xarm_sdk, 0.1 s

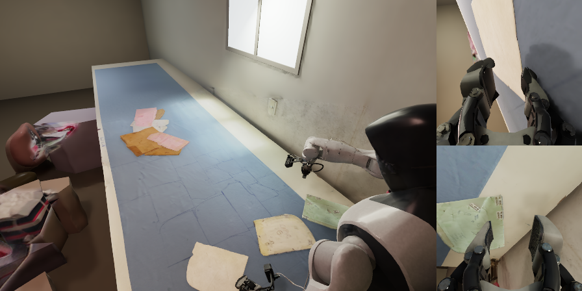R 572 -246 168, 17 -20 -96, 62 -74 26, 51. L 235 385 23, 81 36 -46, -41 -19 -89, 32. Camera -166 680 1077, 76 -35 -55, -42 -91 0
right.set_servo_cartesian([571.7, -246.0, 167.8, 164.8, -0.1, 40.2])
right.set_gripper_position(357)
left.set_servo_cartesian([235.1, 384.5, 22.6, -117.1, -0.5, -65.8])
left.set_gripper_position(228)

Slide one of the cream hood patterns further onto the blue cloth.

right.set_servo_cartesian([571.7, -245.9, 167.8, 164.7, -0.1, 40.2])
right.set_gripper_position(354)
left.set_servo_cartesian([243.7, 396.6, 22.5, -116.8, 0.1, -65.4])
left.set_gripper_position(237)
